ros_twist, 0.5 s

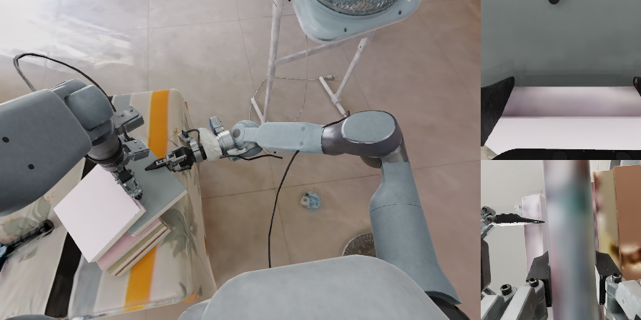R 429 256 104, -26 97 0, -1 0 -100, 29. L 380 303 134, -7 10 -99, -81 -58 0, 101. Camera 105 47 788, 42 -6 -90, -14 -99 0

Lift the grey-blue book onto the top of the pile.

right_twist: {linear: {x: 0.018, y: -0.025, z: -0.001}, angular: {x: 0.00, y: 0.00, z: 0.01}}
right_gripper: {position: 0.000}
left_twist: {linear: {x: 0.007, y: -0.009, z: -0.020}, angular: {x: 0.00, y: 0.00, z: 0.00}}
left_gripper: {position: 0.101}
